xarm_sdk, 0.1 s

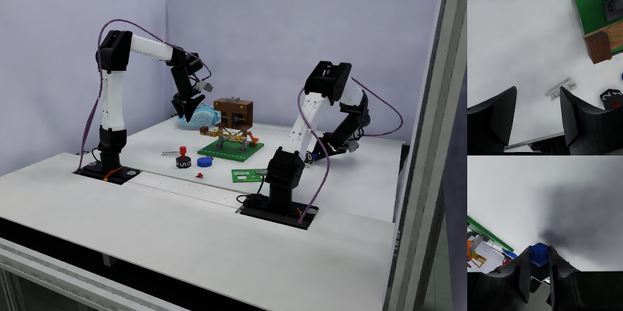R 404 -302 21, 7 54 -84, -51 -71 -50, 20. L 336 213 128, 31 -11 -94, -42 -91 -4, 52. Camera -878 -591 513, 84 41 -36, 44 -90 0
right.set_servo_cartesian([404.5, -301.7, 21.3, -149.4, 13.1, -28.1])
right.set_gripper_position(174)
left.set_servo_cartesian([335.8, 213.3, 127.5, -177.8, -19.0, -25.8])
left.set_gripper_position(459)

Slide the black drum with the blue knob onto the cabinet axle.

right.set_servo_cartesian([403.9, -297.5, 39.5, -151.0, 15.3, -32.1])
right.set_gripper_position(31)
left.set_servo_cartesian([335.8, 213.3, 127.7, -177.8, -19.1, -25.8])
left.set_gripper_position(464)
